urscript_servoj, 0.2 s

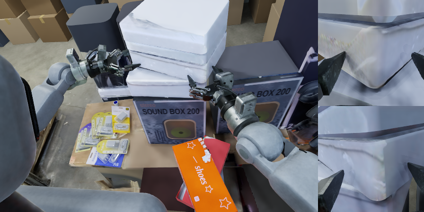R joints -82 17 38 129 69 2 11, 523 -200 466, 90 44 0, 44 -90 0, 88. L joints 9 -52 11 -78 -55 10 52, 619 29 469, 29 -96 0, -96 -29 -1, 88. Camera -4 -193 921, 63 19 -75, 11 -98 -16
servoj([-1.4263, 0.2926, 0.6558, 2.2554, 1.1988, 0.0349, 0.1892]) # right
rq_move(0) # right
servoj([0.1562, -0.9052, 0.1905, -1.3592, -0.9643, 0.1816, 0.9037]) # left
rq_move(0) # left

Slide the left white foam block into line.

servoj([-1.4163, 0.2851, 0.6787, 2.2618, 1.2142, 0.0078, 0.1557]) # right
servoj([0.1801, -0.8830, 0.1747, -1.4263, -0.9817, 0.2039, 0.8694]) # left
